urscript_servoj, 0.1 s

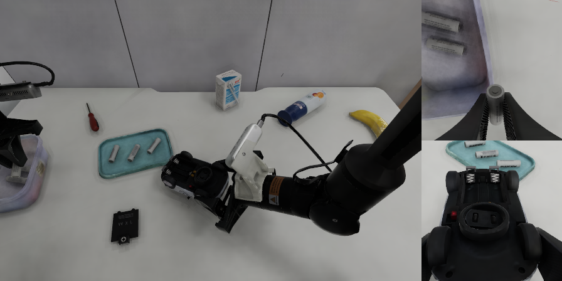R joints 39 113 -22 -18 -59 -8, 243 -24 68, 45 75 -49, 87 -48 8, 80. L joints 12 93 -56 -3 58 5, 273 353 111, -4 -4 -100, 13 -99 4, 13. Camera 3 -15 465, 66 -2 -75, -2 -100 1
servoj([0.6744, 1.9778, -0.3775, -0.3070, -1.0238, -0.1330]) # right
rq_move(51) # right
servoj([0.2101, 1.6298, -0.9816, -0.0437, 1.0095, 0.0935]) # left
rq_move(222) # left

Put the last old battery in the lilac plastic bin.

rq_move(157) # right
servoj([0.3980, 1.6538, -0.9358, -0.0121, 0.8819, 0.5116]) # left
rq_move(255) # left
